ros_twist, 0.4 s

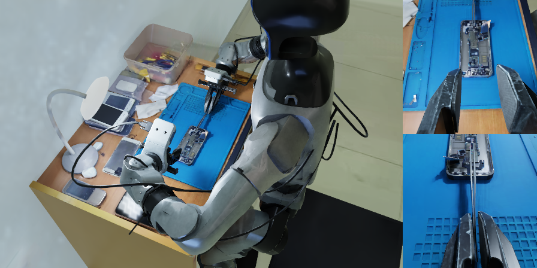R 194 -162 21, 14 86 -50, 99 -17 0, 4. L 229 43 103, -15 -80 -58, -98 17 1, 28. Camera 31 527 859, 15 -58 -80, -97 -26 0

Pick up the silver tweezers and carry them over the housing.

right_twist: {linear: {x: 0.004, y: -0.001, z: -0.022}, angular: {x: 0.00, y: 0.00, z: 0.00}}
right_gripper: {position: 0.000}
left_twist: {linear: {x: 0.000, y: 0.000, z: 0.000}, angular: {x: 0.00, y: 0.00, z: 0.00}}
left_gripper: {position: 0.027}
